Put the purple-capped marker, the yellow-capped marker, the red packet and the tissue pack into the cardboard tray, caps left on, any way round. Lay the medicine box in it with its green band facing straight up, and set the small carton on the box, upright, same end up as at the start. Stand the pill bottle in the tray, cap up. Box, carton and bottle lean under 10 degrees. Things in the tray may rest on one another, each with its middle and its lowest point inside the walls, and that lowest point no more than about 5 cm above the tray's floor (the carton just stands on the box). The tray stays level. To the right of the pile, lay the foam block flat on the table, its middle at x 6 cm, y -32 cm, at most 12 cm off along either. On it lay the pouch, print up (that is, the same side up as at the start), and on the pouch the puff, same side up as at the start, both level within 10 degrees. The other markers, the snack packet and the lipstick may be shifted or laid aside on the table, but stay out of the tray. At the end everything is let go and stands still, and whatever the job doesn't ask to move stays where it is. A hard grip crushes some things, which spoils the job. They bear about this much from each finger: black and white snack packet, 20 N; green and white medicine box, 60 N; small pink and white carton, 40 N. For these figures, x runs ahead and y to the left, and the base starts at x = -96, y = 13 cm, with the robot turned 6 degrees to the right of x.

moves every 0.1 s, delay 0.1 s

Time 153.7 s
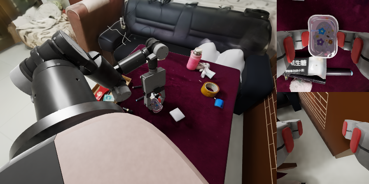C552 R668682213564566539552499415106e553622137 L526688369512597480414501450055e470604352 E558552

L500497500
L500494500
L500487500
L500481500
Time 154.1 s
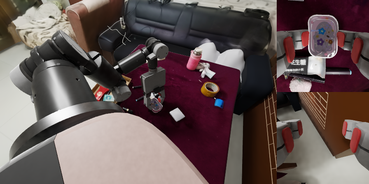C552 R668682213564566539552499415106e553622137 L525686369512597480414500449055e471604352 E558552

L508478498500492500500
L514477495500484500500
L510487496500490499500
L504496499
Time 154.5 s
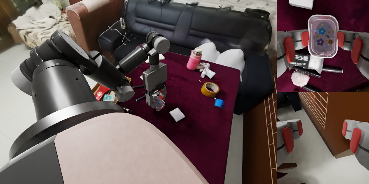C552 R668682213564566539552499415106e553622137 L529678367515597482422500438055e473603351 E558552

hold
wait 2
L502501499500498500500e502500498
L509504497500493501500e507502491
L519507493500486501500e513504483
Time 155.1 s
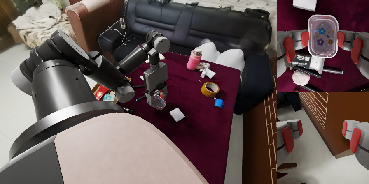C552 R668682213564566539552499415106e553622137 L530679367516597483425500434055e476604347 E558552

L526508490501480501500e517505475
L530508486500476501500e520505468
L534507483500473500500e523503463
L534504481500472500500e523500460
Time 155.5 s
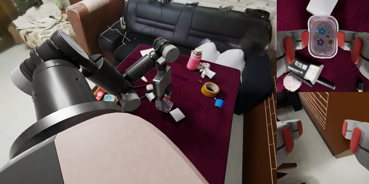C552 R668682213564566539552499415106e553622137 L544681363520598491454501411055e483605336 E558552

L532501480500473500500e522496461
L531497480500474499500e520494461
L527494481500476499500e517492464
L521493484500480499500e514491469
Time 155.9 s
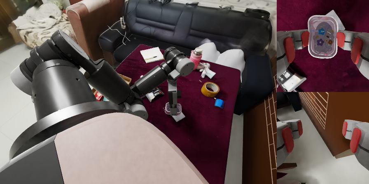C552 R668682213564566539552499415106e553622137 L556680355523597500494501400055e491604320 E558552

L516493488500486498500e509492477
L509496492499492499500e505495487
L503499496e502498496
hold
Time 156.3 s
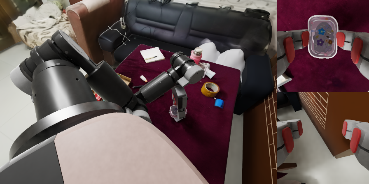C552 R668682213564566539552499415106e553622137 L560680351523597502507500400055e494602313 E558552

hold
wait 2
L500505500e498502499
L501514499e495505498
L500516499e494506498
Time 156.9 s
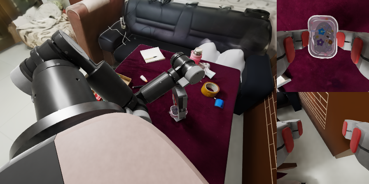C552 R668682213564566539552499415106e553622137 L562681351525597502507501400056e494602313 E558552

L498509499e496504499
L499502500
hold
hold
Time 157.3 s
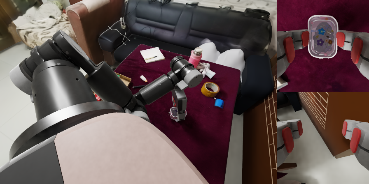C552 R668682213564566539552499415106e553622137 L561683351524597502507500400056e493603313 E558552

hold
L500500500500500500537
L500500500500500500537
L500500500500500500511
Le492508513
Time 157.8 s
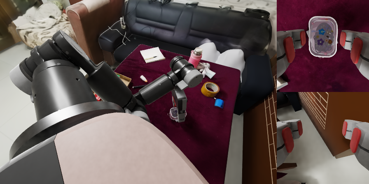C552 R668682213564566539552499415106e553622137 L561683351524597502507500400086e493603314 E558552

L500497500500500500505e491509517
L498494502
L500486499
L500481499
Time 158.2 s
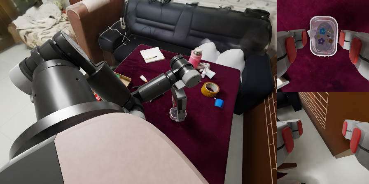C552 R668682213564566539552499415106e553622137 L559681351523597502507500400089e492604318 E558552

L497478505501507501500e500497526
L494477510502515503500e500495538
L491477514502518504500
L491476514502518503500
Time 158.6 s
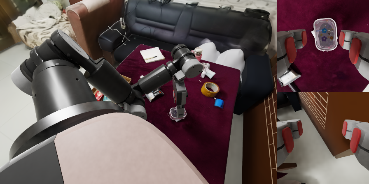C552 R668682213564566539552499415106e553622137 L558671354521598500489502401089e493601326 E558552

L494486509501509502500
L498496503
hold
L498501499
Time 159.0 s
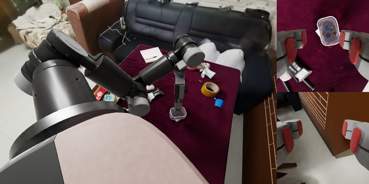C552 R668682213564566539552499415106e553622137 L557668357519598499480503402089e495598331 E558552

L498501499
hold
hold
hold
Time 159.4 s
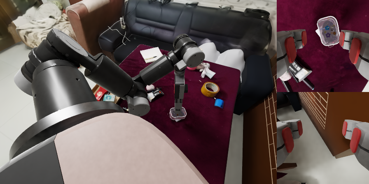C552 R668682213564566539552499415106e553622137 L557668357519598499481503402089e495598331 E558552

hold
L499501501501502500500e499501501
L497503507502505501500e498500505
L494506514503509502500e497498512
